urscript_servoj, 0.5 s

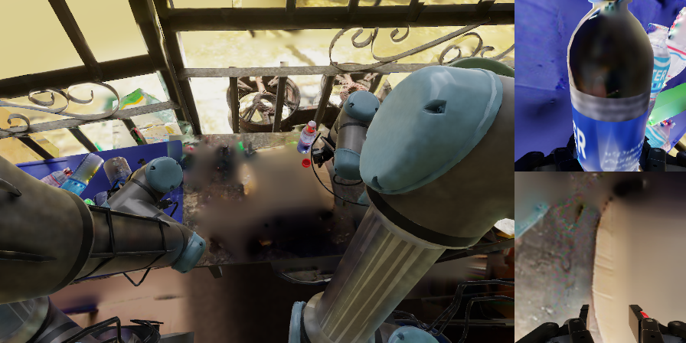R joints 75 -64 124 -154 -90 -23, 521 -276 65, 8 -1 -100, -14 99 -2, 46. L joints 56 -69 143 -156 -53 -63, 433 335 67, 23 56 -79, -50 77 40, 62. Camera 78 8 867, 46 -6 -89, -4 -100 5
servoj([1.3091, -1.1254, 2.1603, -2.6839, -1.5666, -0.3989]) # right
rq_move(122) # right
servoj([0.9784, -1.1988, 2.4998, -2.7201, -0.9289, -1.1064]) # left
rq_move(74) # left

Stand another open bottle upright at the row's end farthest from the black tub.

servoj([0.9790, -1.3283, 2.2565, -2.4824, -1.6695, -1.4529]) # right
rq_move(124) # right
servoj([0.9974, -1.1588, 2.6172, -3.4784, -1.0888, -1.7326]) # left
rq_move(191) # left
